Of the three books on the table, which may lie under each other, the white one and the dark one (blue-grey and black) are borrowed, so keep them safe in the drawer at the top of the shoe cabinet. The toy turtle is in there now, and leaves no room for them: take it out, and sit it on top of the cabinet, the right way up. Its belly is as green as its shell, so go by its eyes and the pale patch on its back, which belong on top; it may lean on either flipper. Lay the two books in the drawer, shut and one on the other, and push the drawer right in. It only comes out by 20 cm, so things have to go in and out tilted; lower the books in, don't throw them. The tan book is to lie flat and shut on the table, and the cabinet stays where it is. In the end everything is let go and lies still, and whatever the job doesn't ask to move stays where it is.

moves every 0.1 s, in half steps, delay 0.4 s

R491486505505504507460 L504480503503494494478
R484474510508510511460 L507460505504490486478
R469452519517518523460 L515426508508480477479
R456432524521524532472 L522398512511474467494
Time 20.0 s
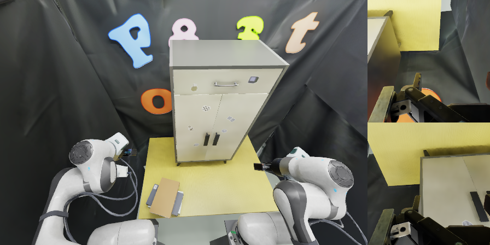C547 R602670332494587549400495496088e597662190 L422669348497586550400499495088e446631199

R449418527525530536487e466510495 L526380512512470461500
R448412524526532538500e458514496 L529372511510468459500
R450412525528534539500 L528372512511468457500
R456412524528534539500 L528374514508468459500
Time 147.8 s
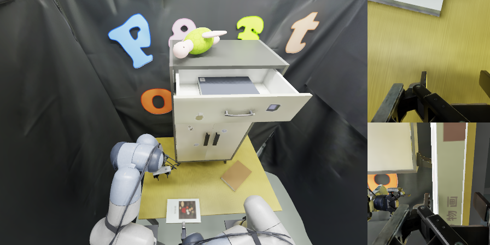C547 R502824292498501600498600498064e519706239 L459797361509593464403499474074e452635324

R505498521495500495500
R505498523495500495500
R504498525493500495500
R504498525493500495500
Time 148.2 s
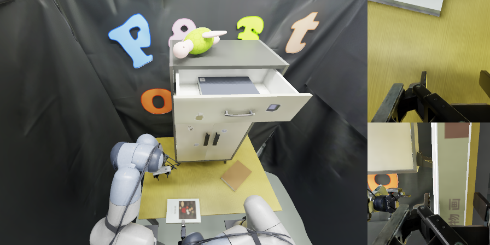C547 R502824295498501600498600499064e519706240 L459797361509593464403499474074e452635324

R505498521493502495500e493476503
R506496515492502497500e494476499
R505494507492502497500
R506492503494502497500
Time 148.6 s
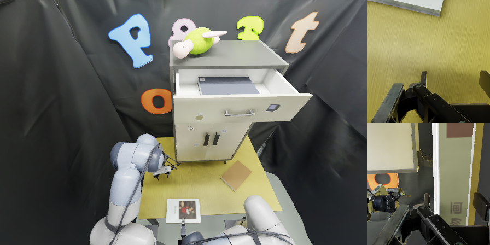C547 R502824298497500600499600500064e519706240 L459797361509593464403499474074e452635324

R506490499494502497500
R508490499494502497500
R506488499
R506488499
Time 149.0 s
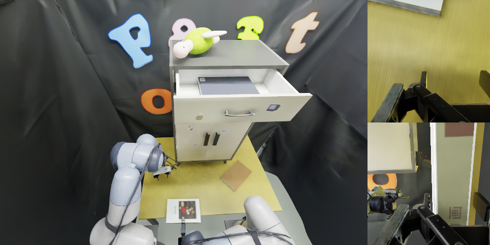C547 R501825300497501600499600499064e518705241 L459797361509593464403499474074e452635324

R504490499
R504496499
R504500499
R504504499
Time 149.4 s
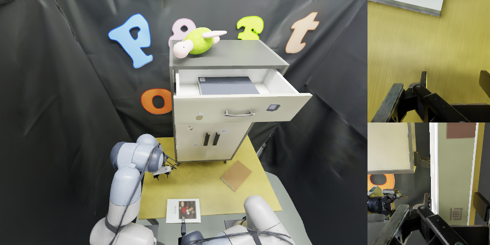C547 R502824300497503600500600497064e518704241 L459797361509593464403499474074e452635324

R502504498
R500504500
R500506500
R500506500
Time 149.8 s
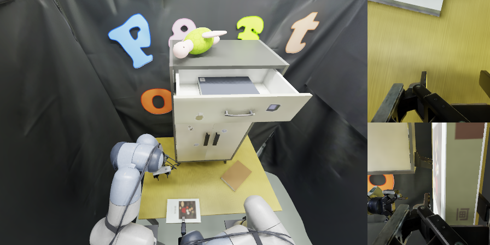C547 R502823300497504600500600496064e518702240 L459797361509593464403499474074e452635324

R500506500
R500506500
R500506500
R500506500500500498460
R498504500500500498460
R498504500500500498460
R498502500500500500460
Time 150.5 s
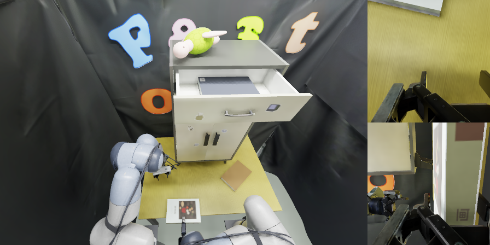C547 R502823300498504600500600496064e518702240 L459797361509593464403499474074e452635324

R498496502502500500462
R498496502502500500462
R498484502502500500462
R498474502
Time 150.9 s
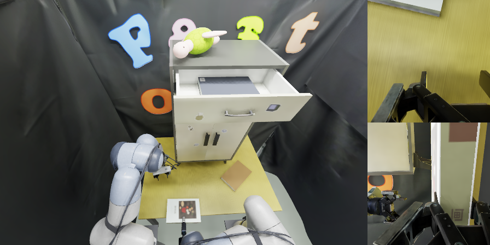C547 R503824300498505600500600495038e518702240 L459797361509593464403499474074e452635324

R500456502
R502438502
R504418503
R508400503
R510406504
R510420504
R512436504
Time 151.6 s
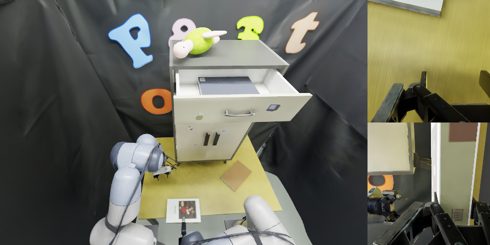C547 R502823300498505600500600495038e518701240 L459797361509593464403499474074e452635324

R512450504
R512458504
R512460504
R510462504
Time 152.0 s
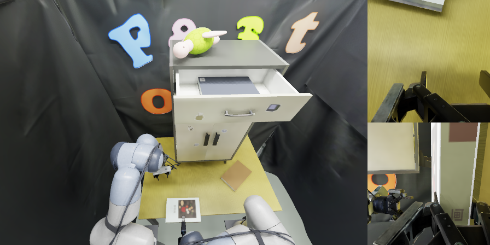C547 R502817299497504600501600496038e517695239 L459797361509593464403499474074e452635324

R510468504
R510476504
R512488504
R510498502
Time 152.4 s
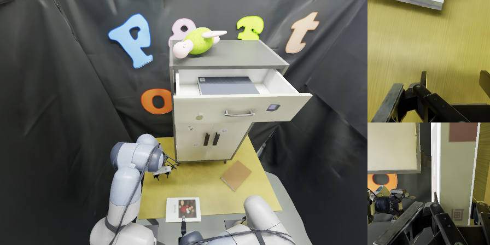C547 R502814299497504600501600496038e516692239 L459797361509593464403499474074e452635324

R506506501
R500508500
R496506499
R496506499
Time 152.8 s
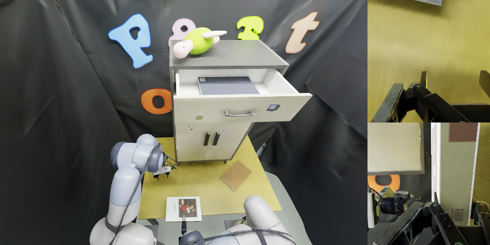C547 R503810300497504600500600496038e516689240 L459797361509593464403499474074e452635324

R496506499
R496506499
R494508499
R496508499
R496508499
R498506500
R498504500
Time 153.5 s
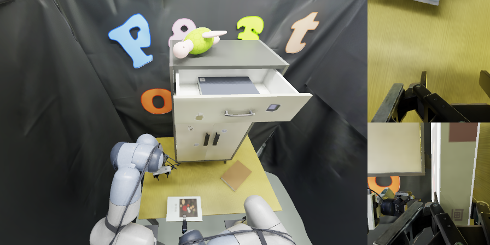C547 R504810300498504600500600496038e516688240 L459797361509593464403499474074e452635324

hold
hold
hold
hold
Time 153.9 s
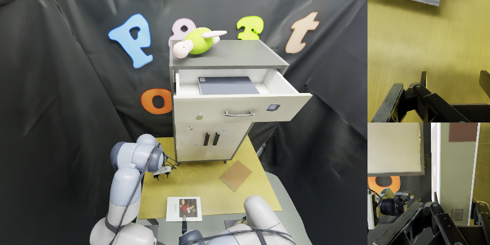C547 R504811300498504600500600496038e516689240 L459797361509593464403499474074e452635324

R502470500
R508444501
R514398502
R522358503
R530326505
R528356504494502499490
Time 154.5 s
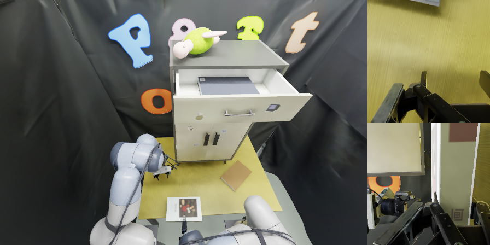C547 R504811300498503600500600497038e516689240 L459797361509593464403499474074e452635324

R536352505492502499490
R543350507492504499490
R549338508494504499490
R551324508494504499490
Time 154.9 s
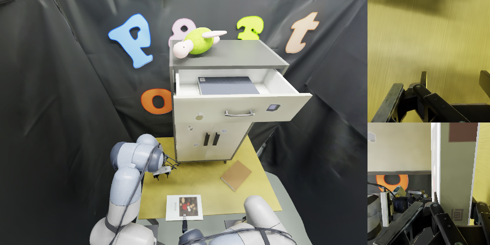C547 R504794300496501600500600499038e517675240 L459797361509593464403499474074e452635324

R542364504494504499490
R542362504492504497490
R544356503492504497490
R546342503494504497490
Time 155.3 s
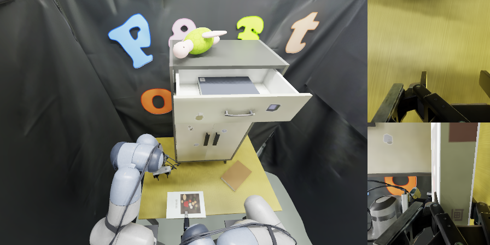C547 R507777300497501600500600499038e520658242 L459797362509593464403499474074e452635324

R548328503494504497490
R548320503492504497490
R538364502492502499490
R538366502492502499490
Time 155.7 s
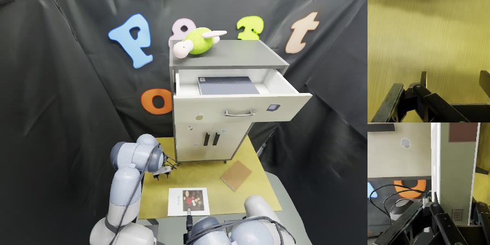C547 R511758301497501600500600499038e529640245 L459797362509593464403499474074e452635324

R540362502492502499490
R542348500494502497490
R541334498492500499490
R539326498492498501490
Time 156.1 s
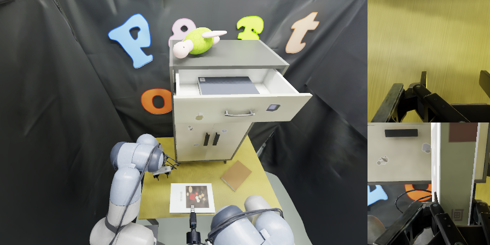C547 R516734300499501600500600499038e546620250 L459797362509593464403499474074e452635324

R539324496490498500490
R539324494490496502490
R538328492490494502490
R534332489490494502490e742512570
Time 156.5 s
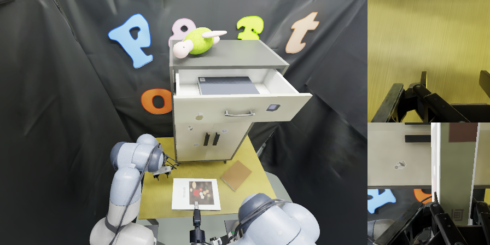C547 R519716301501499600501600501038e564610255 L459797362509593464403499474074e452635324

R532334487492492501490e722530567
R528336486492492501490
R524336490491492503490
R520336489491492503490
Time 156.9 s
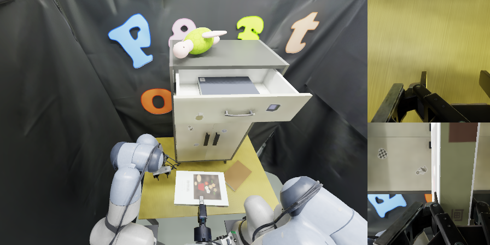C547 R524691300503500600501600500038e593604264 L459797362509593464403499474074e452635324

R512330486493490503490
R505322483495488503490
R497316481498486502490e591552524
R495314483498486502490e577548512
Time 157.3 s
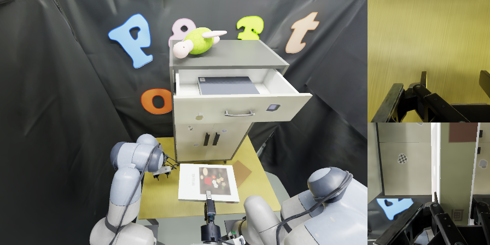C547 R530668300504501600502600499038e618607272 L459797362509593464403499474074e452635324

R488360484500486502490
R492356489502488502490
R491346491504488503490
R491322491506488503490
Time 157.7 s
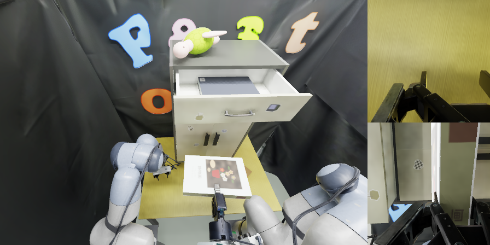C547 R534647299505504600502600496038e632614278 L459797362509593464403499474074e452635324

R487354490506488503490
R491348493504488503490e525516482
R492340497504488503490e524514475
R496318501506486503490
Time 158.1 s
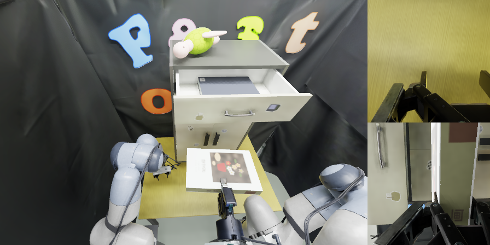C547 R537629298503505600501600495038e638618279 L459797362509593464403499474074e452635324

R490350498506486503490
R490344498506484503490
R489336504506484503490
R490314511506484503490e503498470
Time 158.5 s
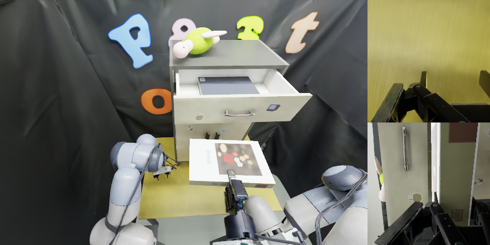C547 R539612298503506600501600494038e641620278 L459797362509593464403499474074e452635324

R486348510506484503490e503498470
R487342520504484503490
R489334529504484503490
R484360524506486501490
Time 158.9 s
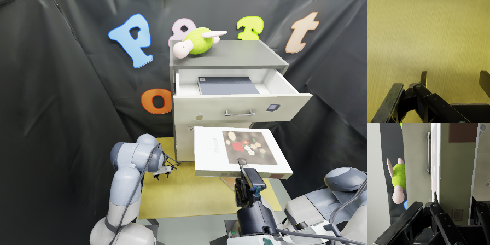C547 R542595298503507600500600493038e642620277 L459797362509593464403499474074e452635324

R486350540500486502490
R486342552496486501490
R477362541500486500490e469476477
R478360563494486501490e459468477
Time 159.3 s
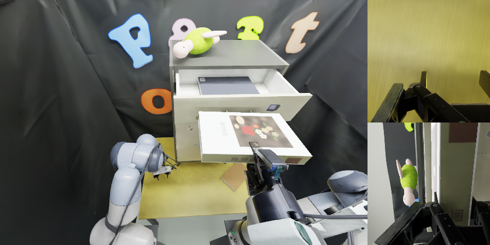C547 R546576302501512599499599488038e642620274 L459797362509593464403499474074e452635324

R477360581488488500490
R477374594482488499490
R475390597480488501490
R470406592477488503490
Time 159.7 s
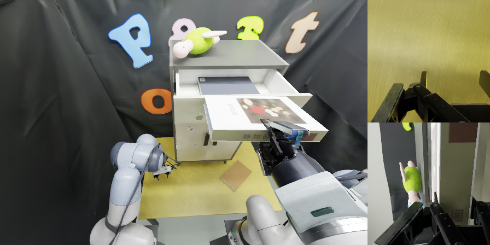C547 R550566309499519598499598481038e641619274 L459797362509593464403499474074e452635324

R462420565486486502490
R462428565488486502490
R465432569488488502490e437466488
R471436583485488504490e433466490
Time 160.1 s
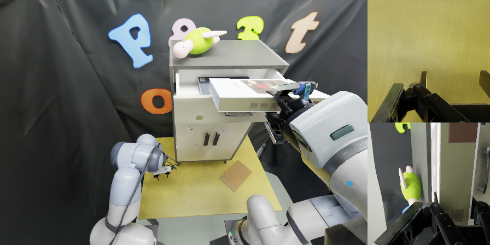C547 R554555323499531595500595469038e637616274 L459797362509593464403499474074e452635324

R471436572489488504490
R476434577491490505490
R474436575493490505490
R472438575495490505490
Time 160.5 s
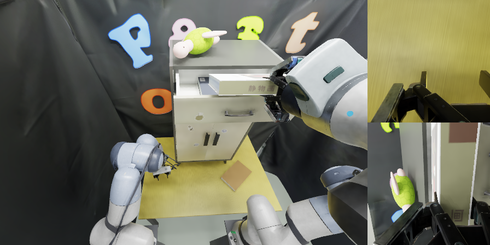C547 R555553333499544590501590456038e631613275 L459797362509593464403499474074e452635324

R471438570497490506490
R469440556501490506490
R467440545505490507490
R464440539507490507490
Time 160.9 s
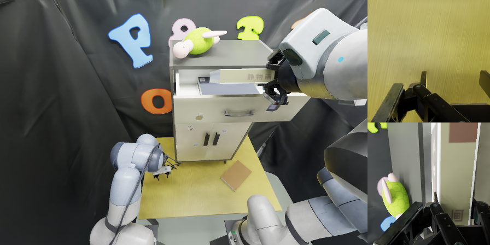C547 R557552344499554584502584446038e626610275 L459797362509593464403499474074e452635324

R464442535509488505490
R465444533509488505490
R465444531509488505490
R465444531509488507490
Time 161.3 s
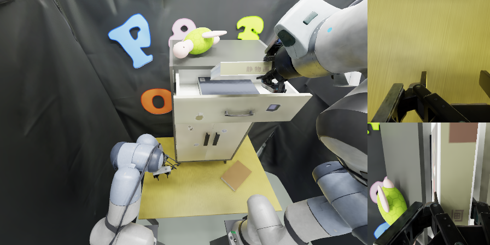C547 R559552352500560580501580440038e621608276 L459797362509593464403499474074e452635324

R465444531511488508490
R463444529511490508490
R462446522513490508490
R459446516513488508490
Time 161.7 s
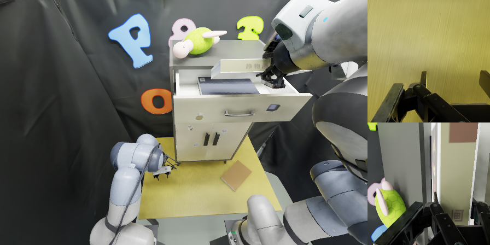C547 R560552355500563578502578437038e618607277 L459797362509593464403499474074e452635324

R460446512515488506490
R460446512515488506490
R462446512515488506490
R466450511513490506490
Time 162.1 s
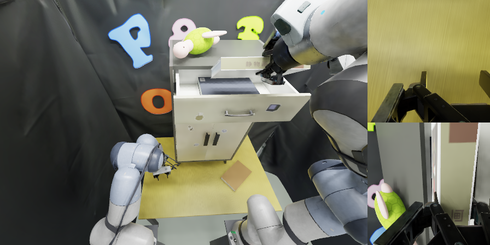C547 R560552357501564577501577436038e616607277 L459797362509593464403499474074e452635324

R474462510511492506490
R483474507508496503490
R493486505
R500496502
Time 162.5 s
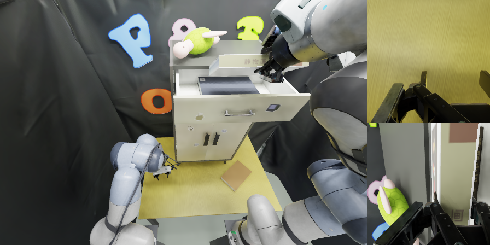C547 R558549358498562578503578438038e614606277 L459797362509593464403499474074e452635324

hold
R504502501
R502504500
R502504500
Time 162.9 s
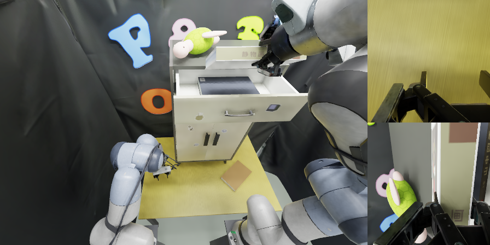C547 R555545359495559580503581441038e612606277 L459797362509593464403499474074e452635324

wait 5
R501524508
R499544518498500500490
R499568530496500501490
R500586538493500503490
R499576530493500505490
R499576534495498505490
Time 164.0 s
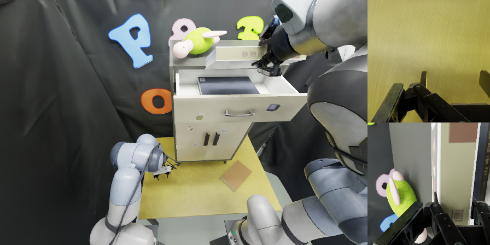C547 R555545359495559580503581441038e613606278 L459797362509593464403499474074e452635324

R495574536495498505490
R493560529497498506490
R493550533499500508490
R493536535501500508490
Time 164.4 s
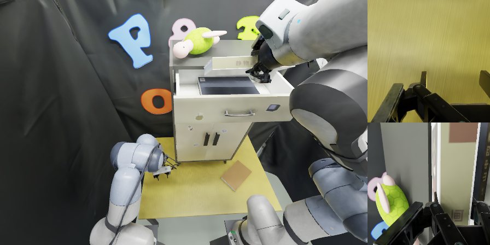C547 R555555365497561579505579439038e619608280 L459797362509593464403499474074e452635324

R493526535501500508490e519510505
R496518528501500506490e514506502
R497512522501500506490
R502510516501502506490
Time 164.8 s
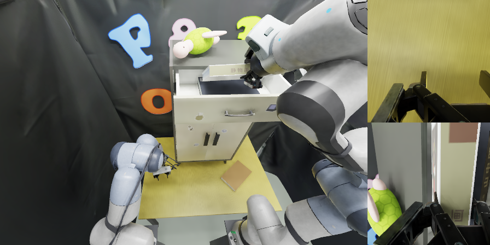C547 R554563371497562578505578438038e624611281 L459797362509593464403499474074e452635324

R504508513501502506490
R505506509501502506490
R507506507499504506490
R507508507499504506490
